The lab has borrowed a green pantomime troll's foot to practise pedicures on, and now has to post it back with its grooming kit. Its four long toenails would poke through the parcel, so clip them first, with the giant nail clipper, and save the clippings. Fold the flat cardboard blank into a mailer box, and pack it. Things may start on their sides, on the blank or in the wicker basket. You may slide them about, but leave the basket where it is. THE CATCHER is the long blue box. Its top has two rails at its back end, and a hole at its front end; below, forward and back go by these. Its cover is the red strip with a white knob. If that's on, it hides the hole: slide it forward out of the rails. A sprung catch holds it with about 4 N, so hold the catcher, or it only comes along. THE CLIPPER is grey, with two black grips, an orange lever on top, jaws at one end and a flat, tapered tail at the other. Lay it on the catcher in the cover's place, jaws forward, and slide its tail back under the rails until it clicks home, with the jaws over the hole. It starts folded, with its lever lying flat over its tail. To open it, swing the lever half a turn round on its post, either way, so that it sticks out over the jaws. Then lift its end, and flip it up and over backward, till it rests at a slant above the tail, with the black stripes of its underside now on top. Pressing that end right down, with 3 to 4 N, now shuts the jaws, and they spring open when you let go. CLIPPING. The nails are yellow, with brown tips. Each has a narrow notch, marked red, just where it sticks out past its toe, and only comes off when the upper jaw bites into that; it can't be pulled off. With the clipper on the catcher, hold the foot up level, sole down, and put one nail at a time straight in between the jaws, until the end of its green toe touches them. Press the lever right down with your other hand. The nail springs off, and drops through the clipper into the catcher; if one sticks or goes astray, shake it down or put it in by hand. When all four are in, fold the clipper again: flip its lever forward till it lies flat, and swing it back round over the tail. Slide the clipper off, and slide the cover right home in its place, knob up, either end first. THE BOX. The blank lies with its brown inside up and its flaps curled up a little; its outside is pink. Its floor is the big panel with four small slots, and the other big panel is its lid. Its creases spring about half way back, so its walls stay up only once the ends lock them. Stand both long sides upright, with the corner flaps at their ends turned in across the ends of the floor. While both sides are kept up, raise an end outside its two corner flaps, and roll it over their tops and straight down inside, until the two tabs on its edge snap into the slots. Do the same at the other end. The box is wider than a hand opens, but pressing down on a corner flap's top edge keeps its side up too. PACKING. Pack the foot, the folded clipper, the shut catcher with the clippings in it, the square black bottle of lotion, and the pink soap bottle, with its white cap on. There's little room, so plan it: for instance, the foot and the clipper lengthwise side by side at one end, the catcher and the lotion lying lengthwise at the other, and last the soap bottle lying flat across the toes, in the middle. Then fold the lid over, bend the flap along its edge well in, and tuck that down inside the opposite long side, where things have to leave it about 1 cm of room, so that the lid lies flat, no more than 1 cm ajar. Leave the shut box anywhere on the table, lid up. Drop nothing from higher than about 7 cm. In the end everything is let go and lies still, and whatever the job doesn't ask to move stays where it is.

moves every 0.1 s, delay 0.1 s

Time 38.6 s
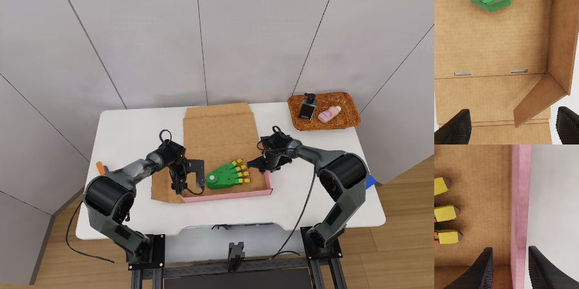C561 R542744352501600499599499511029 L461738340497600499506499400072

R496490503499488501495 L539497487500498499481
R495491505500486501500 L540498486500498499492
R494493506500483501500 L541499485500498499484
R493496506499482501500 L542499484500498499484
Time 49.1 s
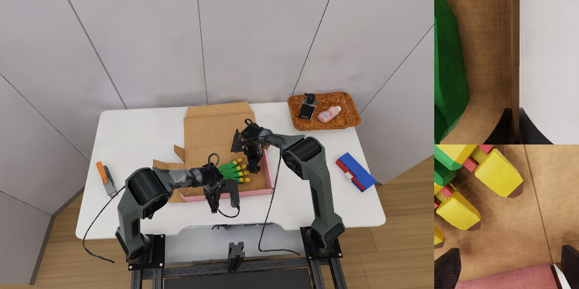C561 R535761368519598496522500598086 L488755329497600502508502400002

L499514500
L499514501
L499514501
L499514500
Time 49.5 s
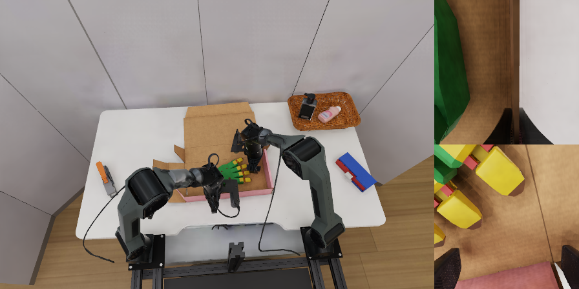C561 R535760368519598495522501598086 L488755329497600502508502400002

L499514500
R503500500 L499514501
R506500499 L499514501
R508500499 L499514501
R510500499 L499514500
R508499500 L499514500
R506498502 L499514501
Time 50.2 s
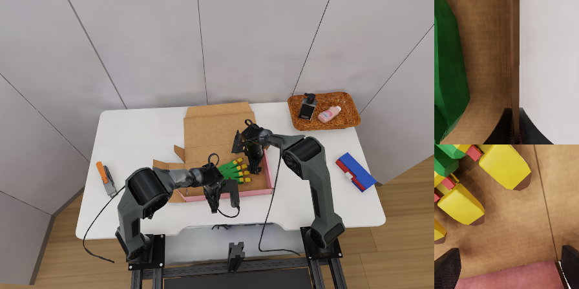C561 R537761367520598494522501598086 L488755329497600502508502400002

R504498500 L499514500
R503498497 L499514500
R503498496 L499514501
R502498495 L499514501
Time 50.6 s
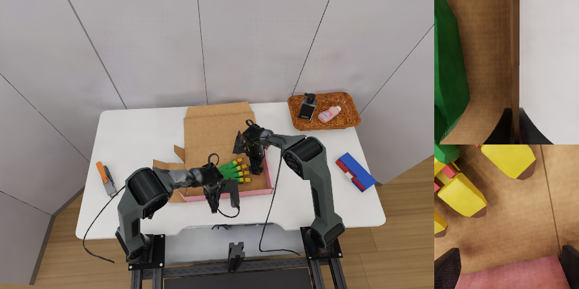C561 R538761366521598494522502598086 L488755329497600502508502400002

R502499494 L499514500
R503498492 L499514500
R503498490 L499514501
R502499489 L499514501
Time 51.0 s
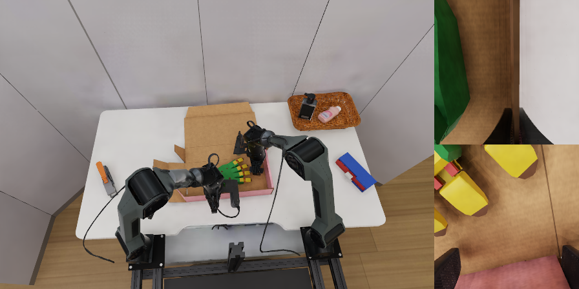C561 R538761366520598496520500598086 L489755329497600502508502400002

R501499490 L498514501
R500499491 L498514501
R500499491 L498514501
R500499491 L498514500
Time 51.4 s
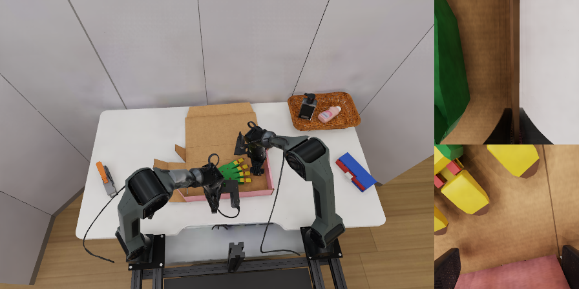C561 R539761365520598497520499598086 L489755329497600502507502400002

R500499491 L498514500
R500499491 L498514501
R500499491 L498514501
R499500493 L498514501
R498500495 L498514500
R498501496 L498514500
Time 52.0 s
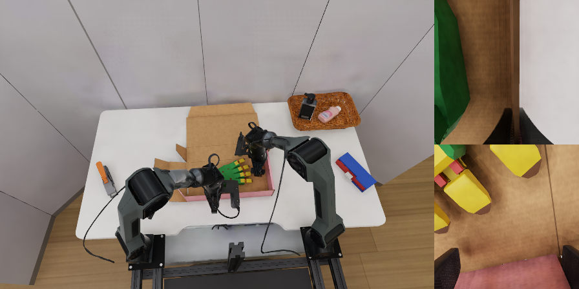C561 R539760364520598497521499598087 L489755329497600502506502400002

R498501496 L498514501
R498501498 L497514501
R499501500499502500500 L497514501
R499501501499503500500 L497514501
R499501503499505500500 L498514500
R500501503499504500500 L498514500
R502501502499503500500 L497514500
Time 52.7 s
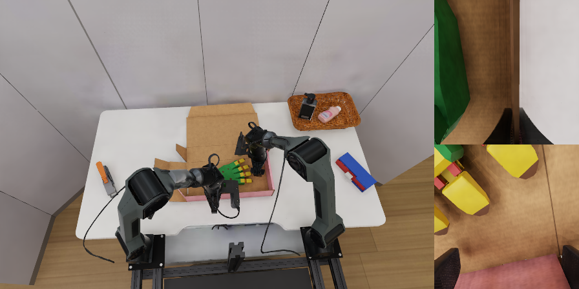C561 R539760365520598496523499597087 L489755329497600502506502400002

R503501502 L497514501
R504501502 L497514501
R504501502 L497514501
R504501502 L497514501
R504501502 L498514500
R504501502 L498514500
R503501501 L497514501
R503501501 L497514501
R502501501 L497514501
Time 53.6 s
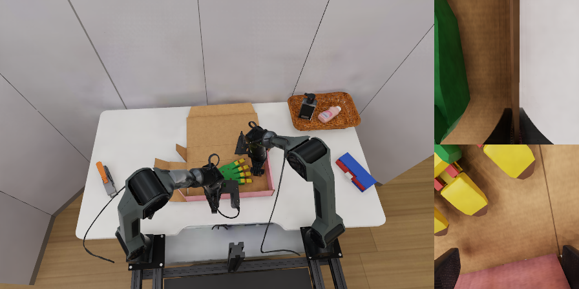C561 R539760365520598496524500597087 L489755329497600502506502400002

R502501501 L497514500
R502501501 L497514500
R502501501 L497514500
R502501501 L497514501
L497514500
L497515500
L497514500
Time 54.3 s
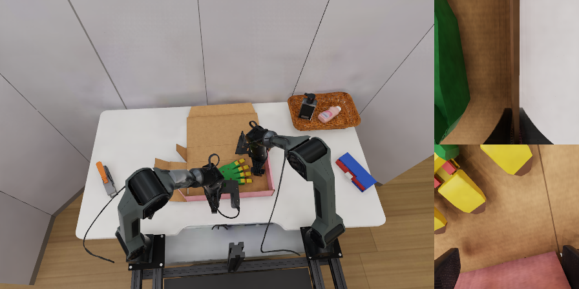C561 R540760365520598495525500597087 L489755329498600502506502400002

L497514500
L497516501498497500498
L497518501498496500498
R500500501500500500490 L498520501498496500498
R500500501500500500490 L498522501498495500498
R500500499500500500484 L499521502498493500498
R500500497500500500488 L499521503498492500498
R499500495500500500484 L499521504498491500498
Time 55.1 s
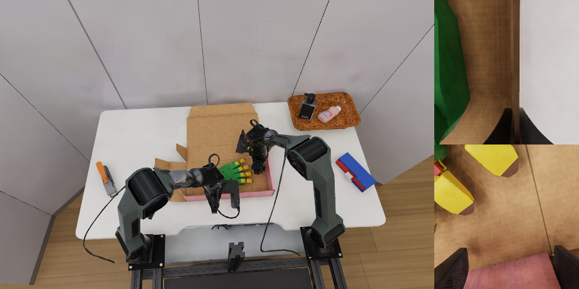C561 R540760367519598496525499597070 L489755329498600502506502400002

R499501493499500499489 L499521505498490500498
R498501491498500499484 L499521506498489500498
R497500488497501499488 L500521506498487500498
R494500486497501499494 L500521507498486500498
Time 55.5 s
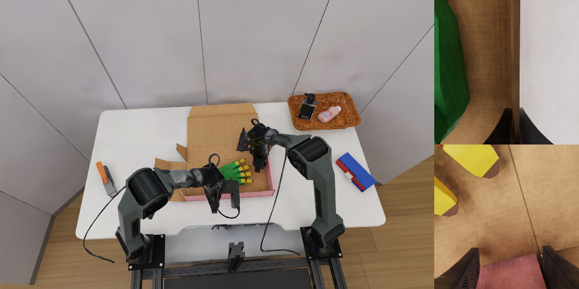C561 R541760369519598499524497597051 L489755329498600502505502400002

R491501483496501499500 L500521508498485500498
R489500482496501499500 L501521508498486500498
R487500481496501499500 L502520508498486500498
R486499481496500499500 L502520508498487499498
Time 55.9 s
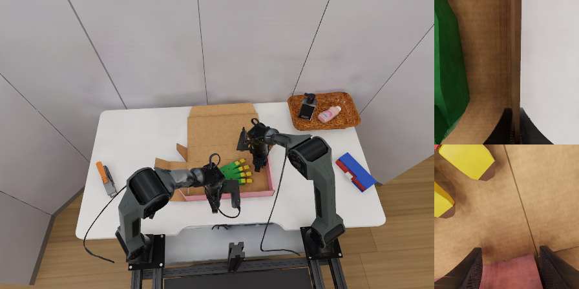C561 R541760369519598499525496597048 L489755329497600501506501400002

R484499480496500499500 L502521509499487499498
R481499480496500500500 L503521509499487499498
R479498479496500500500 L504521509499488499498
R477498479496499500500 L504520509499488499498
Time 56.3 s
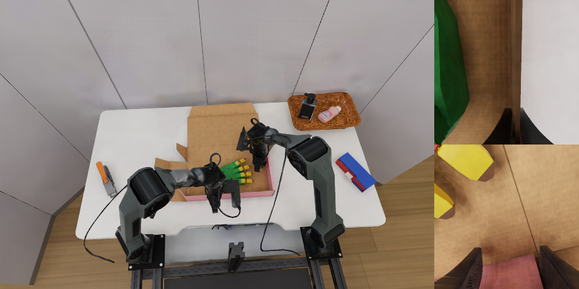C561 R541759369519598499526496597048 L490755329496600501506501400003

R476498478496499500500 L505520510499488498498
R476499478496499500500 L505521510499489498498
R500500500500500500500 L500500500500500500498
R500500500500500500500 L500500500
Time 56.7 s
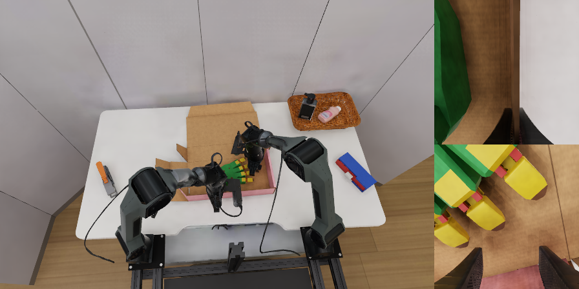C561 R536759364520598494526500597047 L491755330496600502507502400002

L497500500
R496499499 L497500500
R495499500 L497500500
R495499500 L497500500
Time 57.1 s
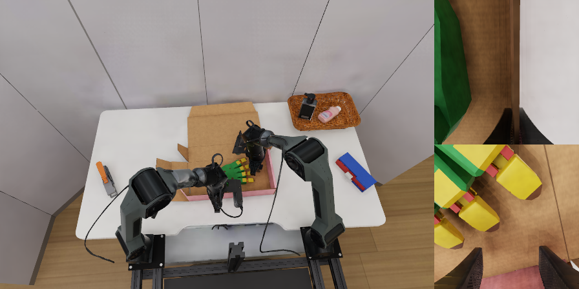C561 R537759364520598493528501596047 L491755330497600502507503400002

R495499500 L497500500
R495499500 L497500500
R495499500 L496500500
R495499500 L495500499
R495499501 L496500498
R497499501 L496500498
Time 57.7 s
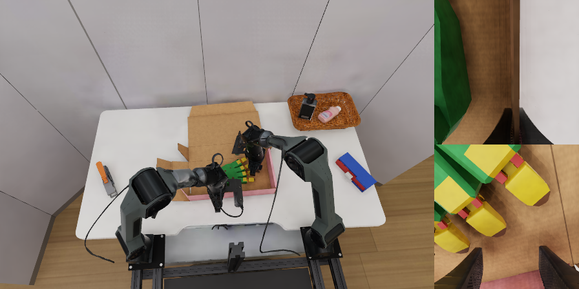C561 R536759364520598493527501596047 L492755330497600503507503400002

R498499502 L496500498
R499499502 L496500498
R499499502 L496500498
R498490502 L496500498
R498480502 L496500498
R497471502 L496500498
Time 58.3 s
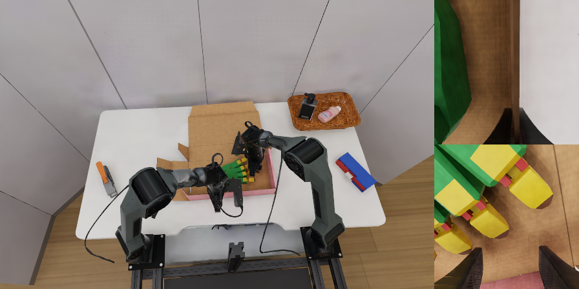C561 R536759363521598493526501596047 L492755330497600503507503400002

R496465503 L497500498
R497469503502502501500 L498500498
R498475502503504501500 L498500498
R500481500505508500500 L499500499
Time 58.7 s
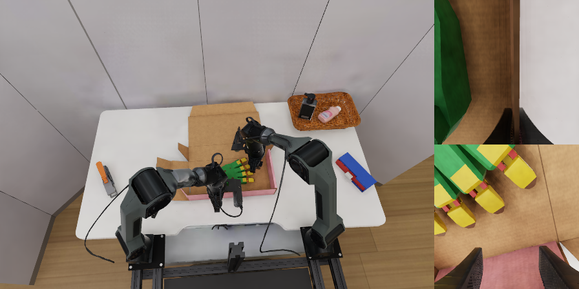C561 R536750364522597494527500596047 L491755330497600502506502400002

R501483500506512499500 L499500499
R503485499508516498500
R507487498509519497500
R509489497510521496494
